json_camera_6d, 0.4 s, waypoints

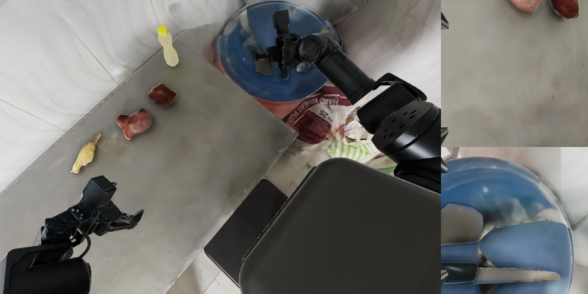R 200 -374 923, -12 -32 94, 98 -21 5, 100. L -250 142 627, 35 -17 92, 75 64 -17, 100. Camera 763, 0 -25 -97
{"right": {"position": [0.200, -0.374, 0.923], "rotation": [-0.180, -0.925, -0.334, 0.976, -0.210, 0.054], "gripper": 0.100}, "left": {"position": [-0.250, 0.142, 0.627], "rotation": [0.561, -0.748, -0.354, 0.749, 0.641, -0.168], "gripper": 0.100}}

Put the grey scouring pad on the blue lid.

{"done": true}
